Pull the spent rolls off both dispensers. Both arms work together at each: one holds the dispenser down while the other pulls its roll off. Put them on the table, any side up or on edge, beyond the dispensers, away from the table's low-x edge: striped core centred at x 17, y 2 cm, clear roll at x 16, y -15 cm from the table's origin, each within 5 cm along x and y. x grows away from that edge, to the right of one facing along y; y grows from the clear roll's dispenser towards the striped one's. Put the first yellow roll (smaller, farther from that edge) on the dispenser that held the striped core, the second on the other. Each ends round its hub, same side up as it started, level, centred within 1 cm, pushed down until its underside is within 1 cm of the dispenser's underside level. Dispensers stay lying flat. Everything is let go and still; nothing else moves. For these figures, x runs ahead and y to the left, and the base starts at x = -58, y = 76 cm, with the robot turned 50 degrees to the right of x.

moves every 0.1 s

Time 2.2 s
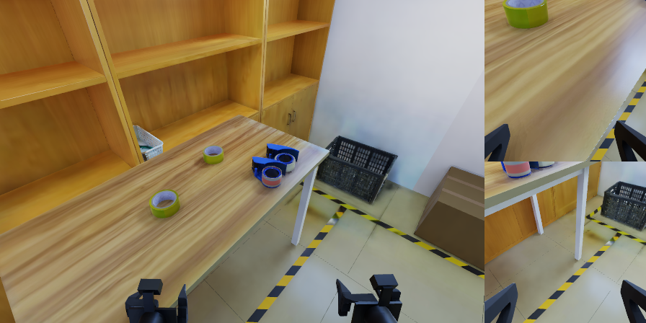C538 R572656324497536593600502502090e569647166 L451658322501538593600501498089e456646164 E500538

R500493500e500493500 L500493500e500493500 E498499
R501484501e501486501 L500486499e500486499
R501478501e501481501 L500480499e500480499
R500476501e501478500 L500478499e500478499
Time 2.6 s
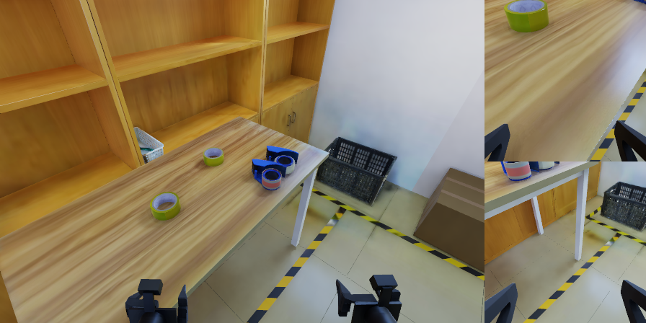C538 R572657324497536593600502502090e569647166 L451659322501538592600501498089e456646164 E500538

R500476500e500478500 L500477499e501477499
R500476500e500477500 L499477499e501477499
R500477500e500477500 L500477499e500477499
R500477500e500478500 L500477499e500477499
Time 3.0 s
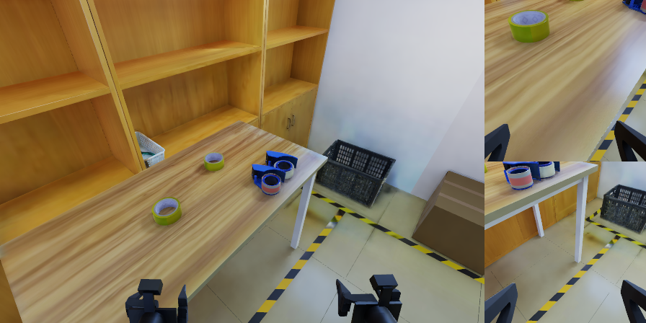C538 R572657324497536593600502502090e569647166 L451659322501538592600501498089e456646164 E500538

R500477500e500478500 L500477500e500477500
R500477500e500478500 L500477500e500477500
R500477500e500478500 L500477500e500477499
R500477500e500478500 L500477499e500477499
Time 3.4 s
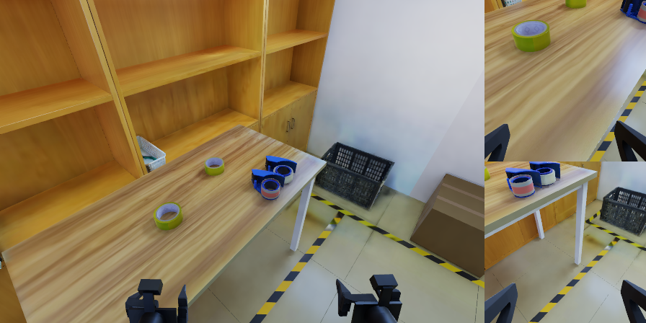C538 R572657324497536593600502502090e569647166 L451659322501538592600501498089e456646164 E500538

R501478500e500478500 L500477499e500477499
R500478500e500478500 L500477499e500477499
R500478500e500478500 L500477500e500477499
R500478500e500477500 L500477500e501477500
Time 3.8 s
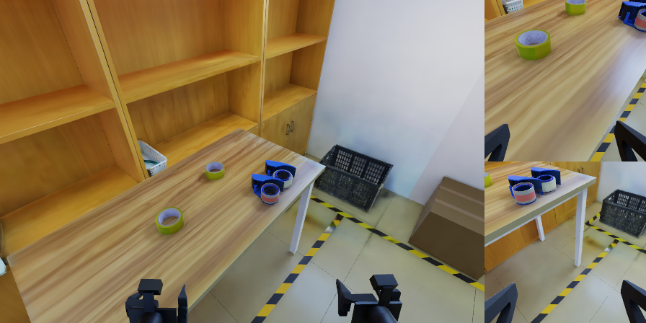C538 R572657324497536593600502502090e569647166 L451659322501538592600501498089e456646164 E500538

R500477500e500477500 L500477500e501477500
R500477500e500478500 L500478499e500477499
R500478500e500478500 L500478499e500477499
R500478500e500478500 L500478500e500478500
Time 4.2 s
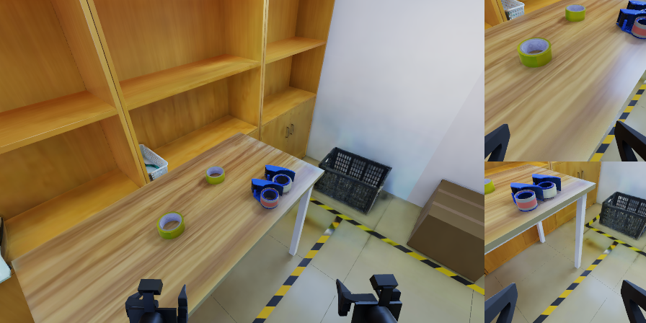C538 R572656324497536593600502502090e569647166 L451659322501538592600501498089e456646164 E500538

R500478500e500478500 L500477500e500478500
R500478500e500478500 L500478500e500477500
R500478500e500477500 L500478499e500477499
R500478500e501477500 L500477499e500477499
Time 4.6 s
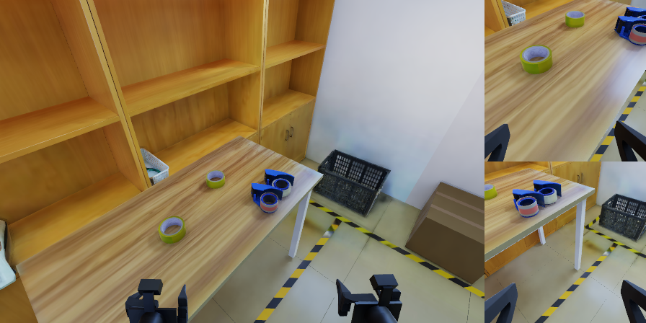C538 R572656324497536593600502502090e569647166 L451659322501538592600501498089e456646164 E500538

R500478500e500478500 L500477500e500477500
R500478500e500478500 L500477500e500478500
R500477500e500478500 L500477500e500477500
R500478500e500477500 L500478500e500477499
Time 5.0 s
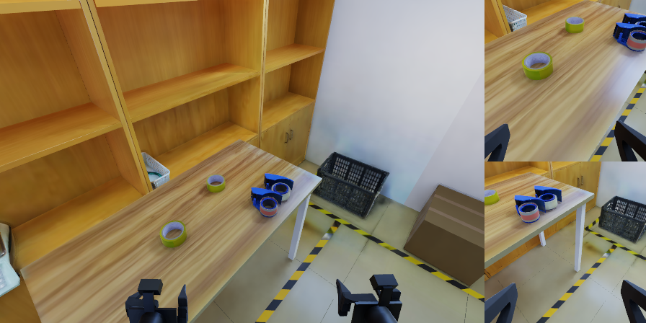C538 R572656324497536593600502502090e569647166 L451659322501538592600501498089e456646164 E500538

R500478500e500477500 L500478500e500477500
R500478500e500478500 L500478499e500477499
R500477500e500478500 L500477499e500477499
R500478500e500478500 L500478500e500477500
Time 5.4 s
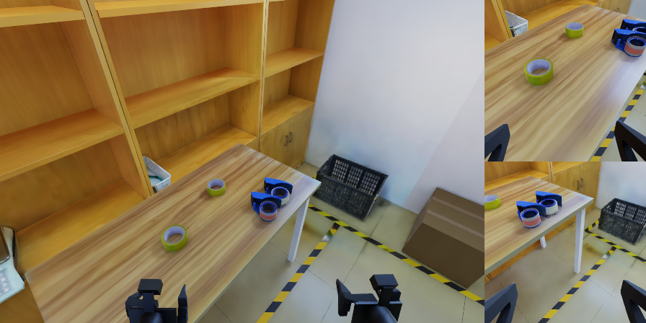C538 R572656324497536593600502502090e569647166 L451659322501538592600501498089e456646164 E500538

R500478500e500478500 L500477500e501477500
R500478500e500478500 L500477500e501477500
R500477500e500478500 L500478499e500477499
R500478500e500478500 L500478500e500477499
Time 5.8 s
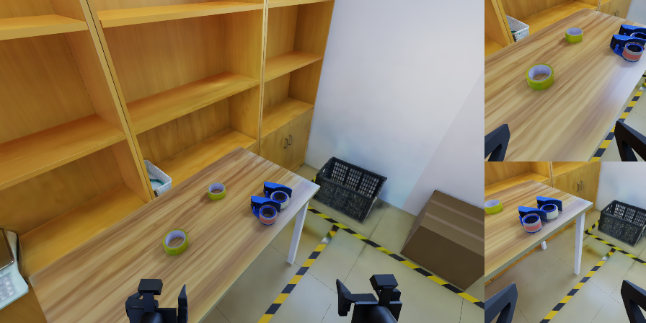C538 R572656324497536593600502502090e569647166 L451659322501538592600501498089e456646164 E500538

R500478500e500478500 L500478500e500477500
R500478500e500478500 L500477500e500477500
R500477500e500478500 L500478499e500477499
R500478500e500478500 L500478499e500477499
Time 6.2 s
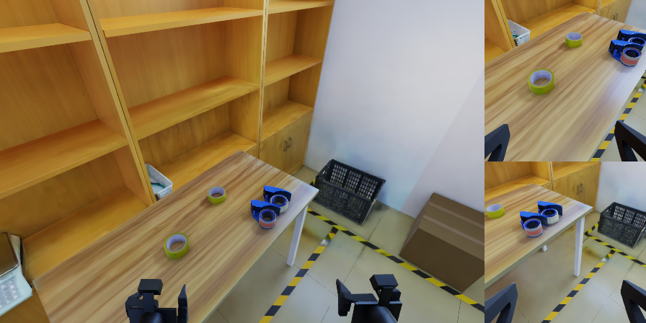C538 R572656324497536593600502502090e569647166 L451659322501538592600501498089e456646164 E500538

R500478500e500478500 L500478500e500477500
R500478500e500477500 L500478500e500477500
R500477500e500478500 L500478500e500477500
R500477500e500478500 L499477499e500477499
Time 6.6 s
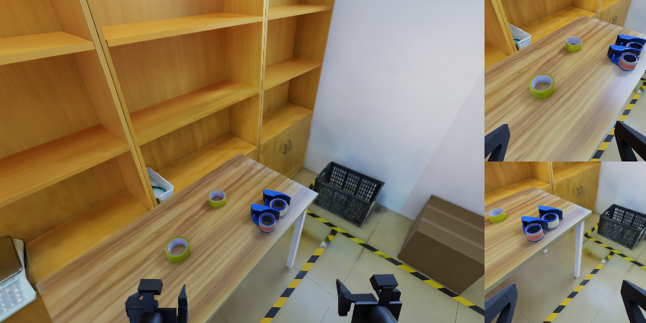C538 R572656324497536593600502502090e569648166 L451659322501538592600501498089e456647164 E500538

R500484500e500484500 L499484499e500484499
R500491500e500491500 L500491500e501491500
R500496500e500496500 L500497500e500496500
Re500498500 Le500497500
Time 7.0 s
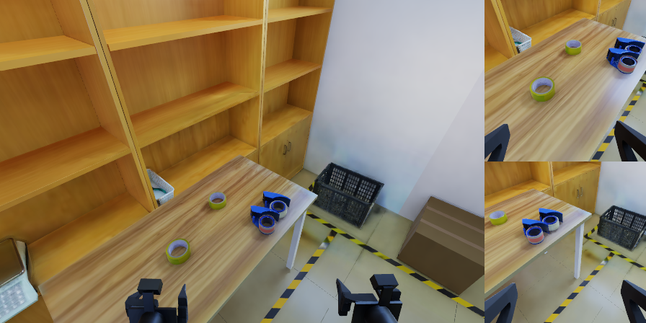C538 R572656324497535594600502502090e569647166 L451658322501538593600501498089e456646164 E500538

Re500498500 Le500497499
Re500498500 Le500498499
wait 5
B503496503
B506492506
B509488509
B511485510
B512484510
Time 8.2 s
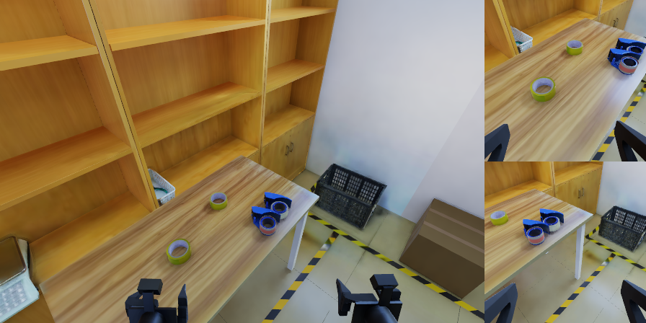C538 R572656324497535593600502502090e569647166 L451658322501538593600501498089e456646164 E500538

B512483510
B512483510
B513483510
B513483510
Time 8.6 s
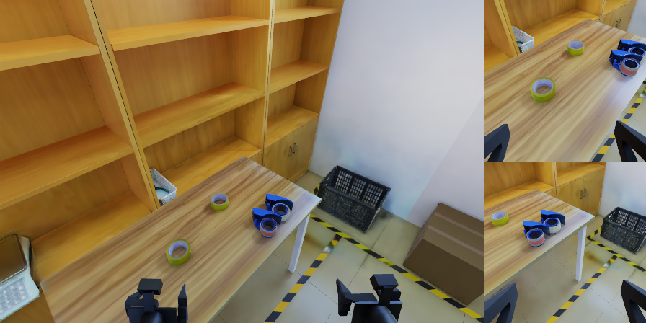C538 R572656324497535593600502502090e569647166 L451658322501538593600501498089e456646164 E500538

B513483510
B513483510
B513483510
B512483510
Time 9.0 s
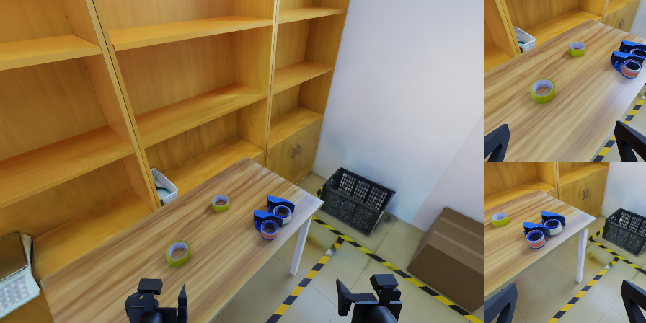C538 R572656324497535593600502502090e569647166 L451658322501538593600501498089e456646164 E500538

B512483509
B512483509
B513483509
B513484510
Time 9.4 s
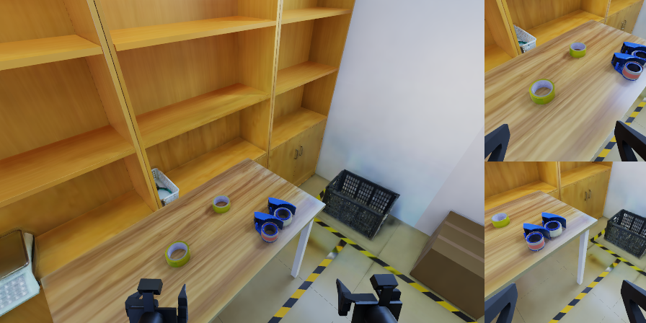C538 R572656324497535593600502502090e569647166 L451658322501538593600501498089e456646164 E500538

B513483510
B513483510
B512483510
B512483510
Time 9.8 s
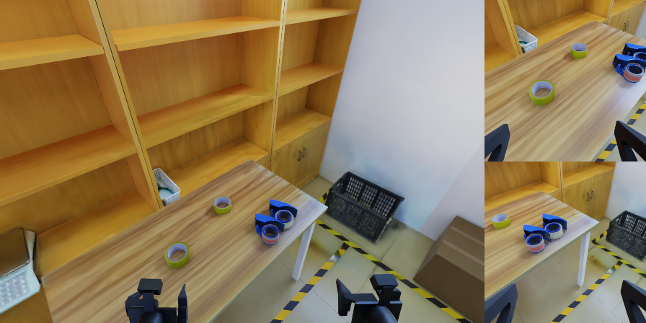C538 R572656324497535593600502502090e569647166 L451658322501538593600501498089e456646164 E500538

B512483510
B512483510
B513483510
B513483509
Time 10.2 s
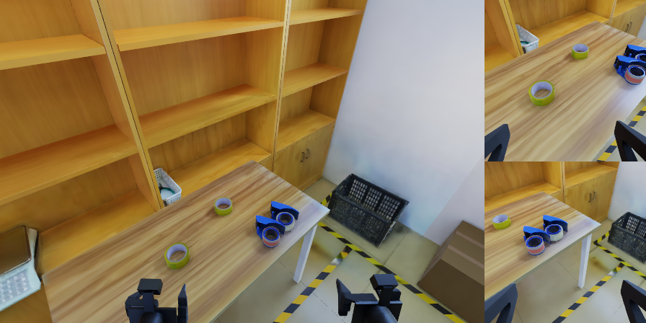C538 R572656324497535593600502502090e569647166 L451658322501538593600501498089e456646164 E500538

B513483509
B513483510
B512483510
B512483510
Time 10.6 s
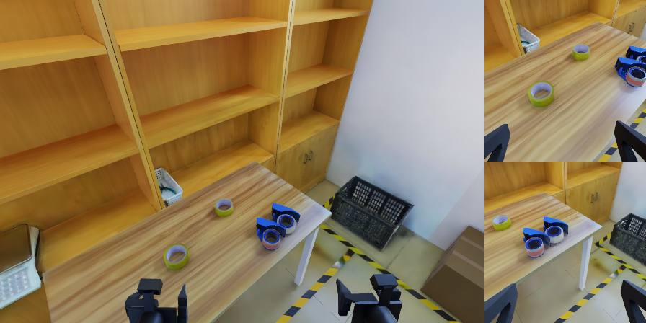C538 R572656324497535593600502502090e569647166 L451658322501538593600501498089e456646164 E500538

B512483510
B512483510
B513483509
B513483509
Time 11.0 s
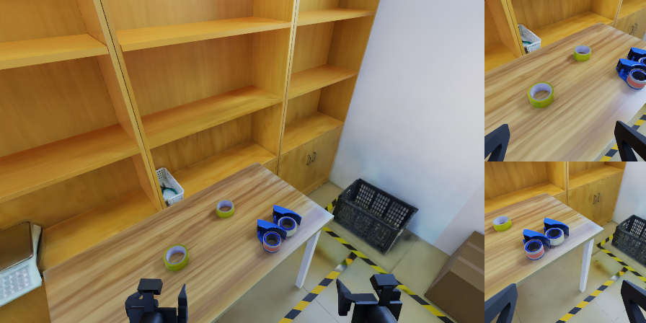C538 R572656324497535593600502502090e569647166 L451658322501538593600501498089e456646164 E500538

B513483510
B513483510
B512483510
B512483510
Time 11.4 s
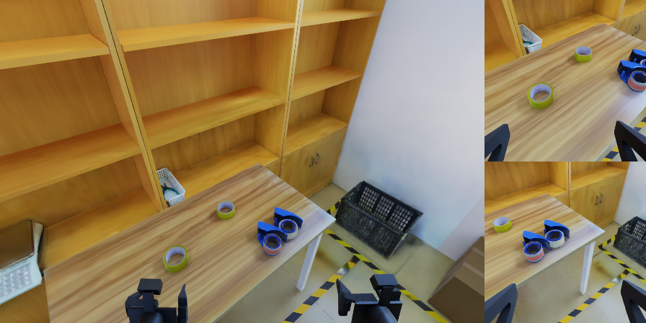C538 R572656324497535593600502502090e569647166 L451658322501538593600501498089e456646164 E500538

B512484510
B512483509
B512483509
B512483510
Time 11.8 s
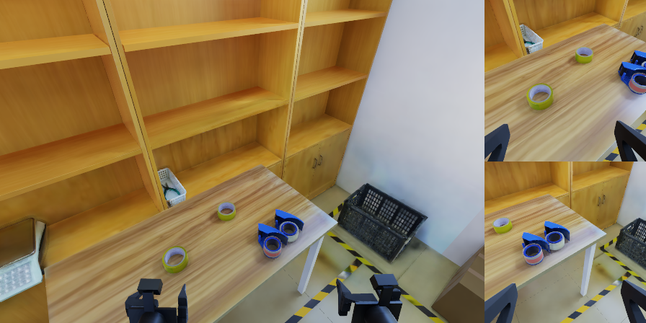C538 R572656324497535593600502502090e569647166 L451658322501538593600501498089e456646164 E500538

B512483510
B513483510
B513483510
B513483509
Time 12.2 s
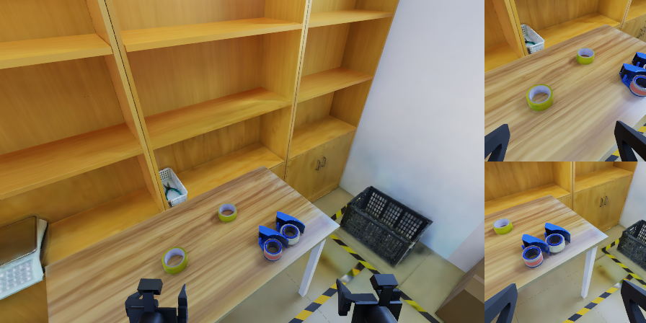C538 R572656324497535593600502502090e569647166 L451658322501538593600501498089e456646164 E500538

B512483509
B512483510
B512483510
B512483510
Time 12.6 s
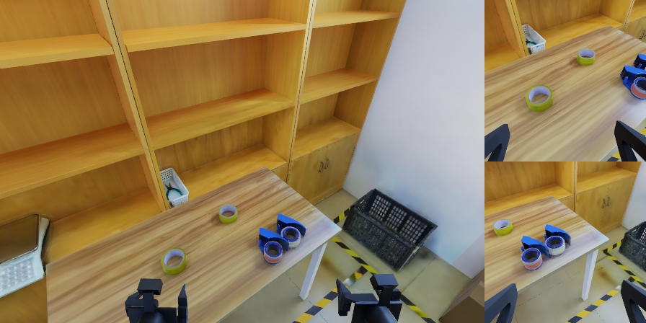C538 R572656324497535593600502502090e569647166 L451658322501538593600501498089e456646164 E500538

B512483510
B512483509
B512483510
B512483510
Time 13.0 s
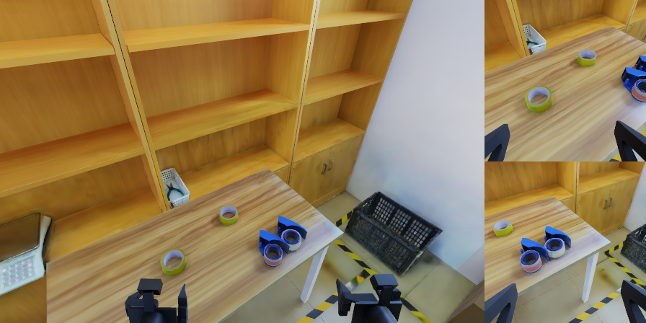C538 R572656324497535593600502502090e569647166 L451658322501538593600501498089e456646164 E500538

B512483510
B512483510
B512483510
B513483510
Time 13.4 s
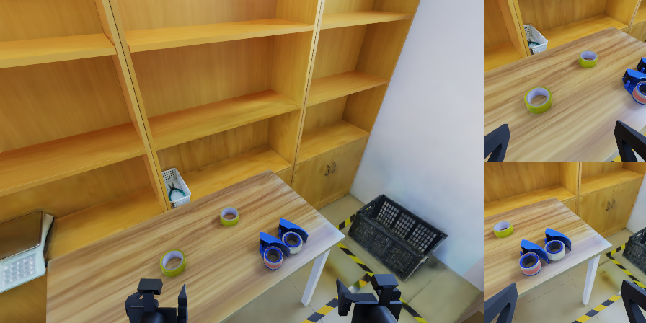C538 R572656324497535593600502502090e569647166 L451658322501538593600501498089e456646164 E500538

B513483509
B513483509
B512483510
B512483510
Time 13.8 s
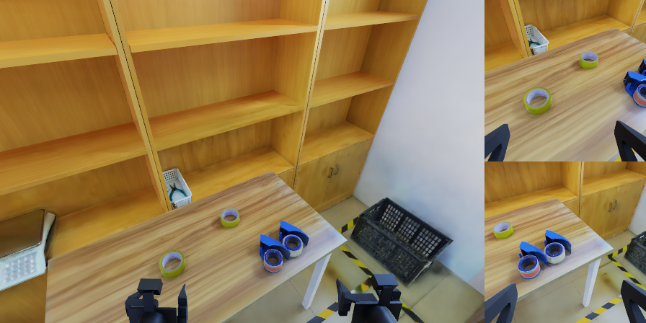C538 R572656324497535593600502502090e569647166 L451658322501538593600501498089e456646164 E500538

B512483510
B512483510
B512483509
B512483509
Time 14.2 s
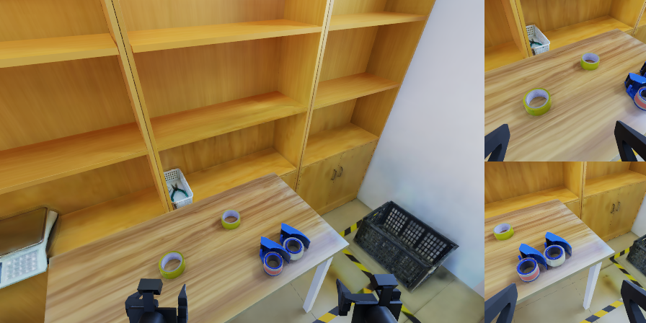C538 R572656324497535593600502502090e569647166 L451658322501538593600501498089e456646164 E500538

B512483509
B512483510
B512483510
B512483510
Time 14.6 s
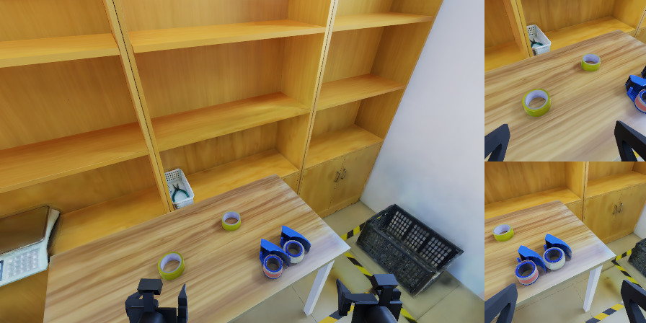C538 R572656324497535593600502502090e569647166 L451658322501538593600501498089e456646164 E500538

B512483510
B512483510
B512483510
B512483510
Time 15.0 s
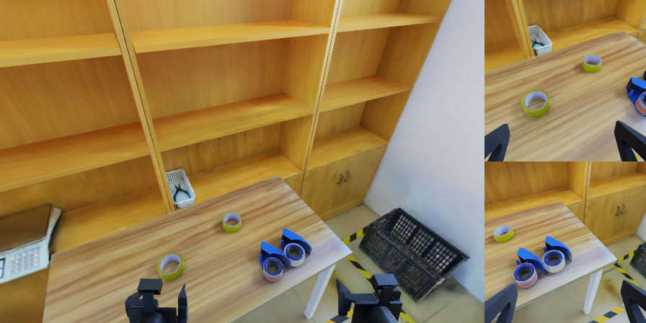C538 R572656324497535593600502502090e569647166 L451658322501538593600501498089e456646164 E500538

B512483510
B512483510
B512482509
B512482509
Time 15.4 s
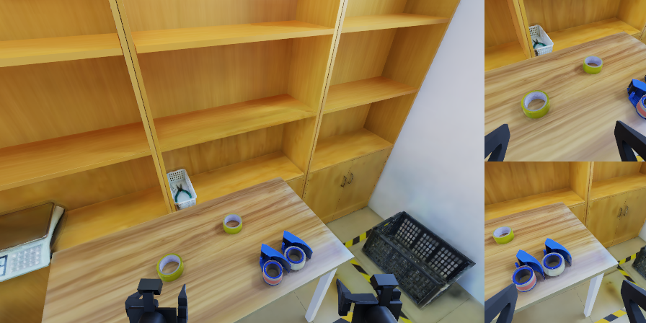C538 R572656324497535593600502502090e569647166 L451658322501538593600501498089e456646164 E500538

B512482509
B512483510
B512483510
B512483510
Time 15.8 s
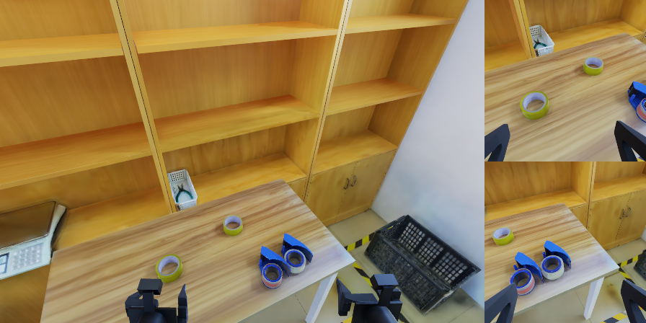C538 R572656324497535593600502502090e569647166 L451658322501538593600501498089e456646164 E500538

B512483510
B512483510
B512483510
B512483510
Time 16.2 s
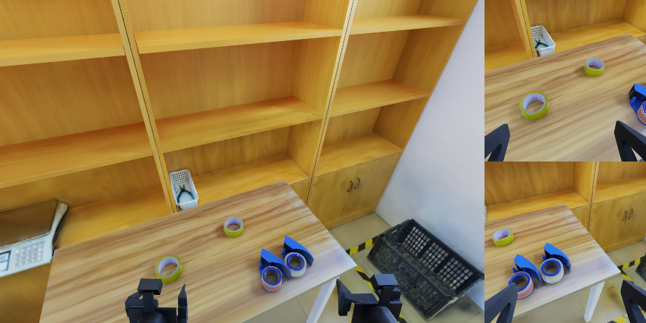C538 R572656324497535593600502502090e569647166 L451658322501538593600501498089e456646164 E500538

B512483509
B512483509
B512483510
B511483510
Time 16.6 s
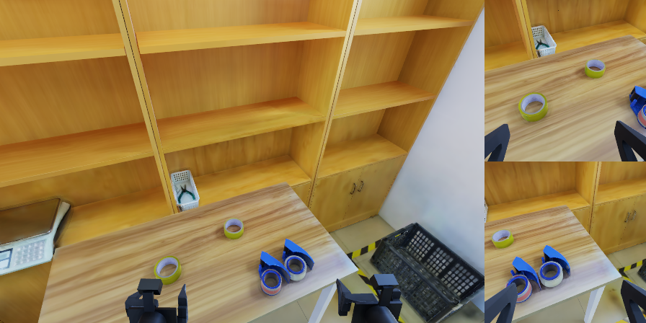C538 R572656324497535593600502502090e569647166 L451658322501538593600501498089e456646164 E500538

B511483510
B511483510
B512483510
B512482509
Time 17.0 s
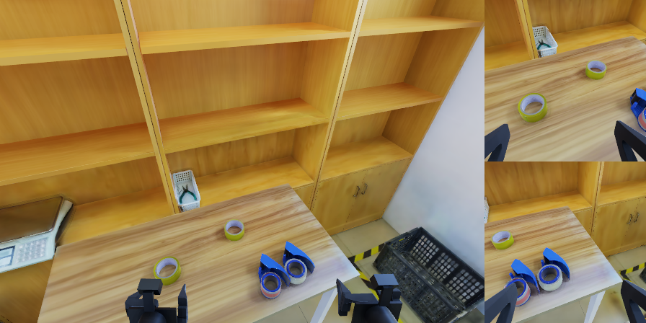C538 R572656324497535593600502502090e569647166 L451658322501538593600501498089e456646164 E500538

B512482509
B512482510
B512483510
B512483510
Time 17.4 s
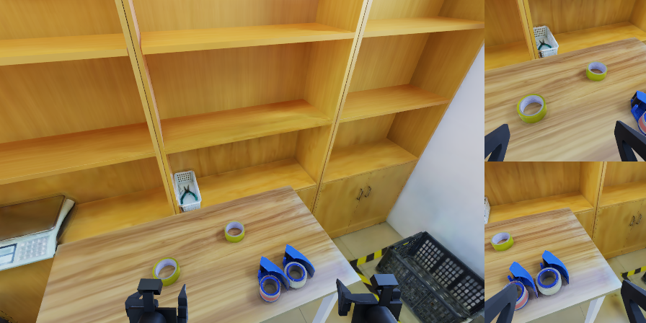C538 R572656324497535593600502502090e569647166 L451658322501538593600501498089e456646164 E500538

B512483510
B512483509
B512483510
B511483510
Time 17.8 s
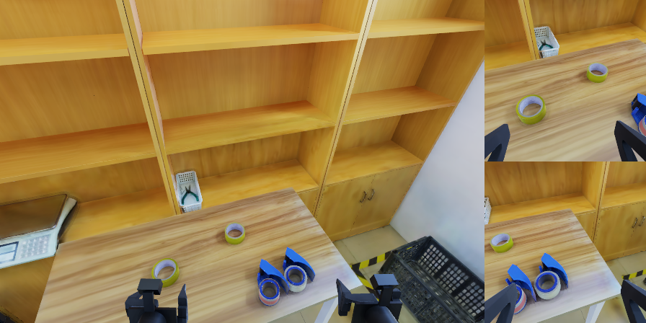C538 R572656324497535593600502502090e569647166 L451658322501538593600501498089e456646164 E500538

B511483510
B511482510
B512482510
B512482509
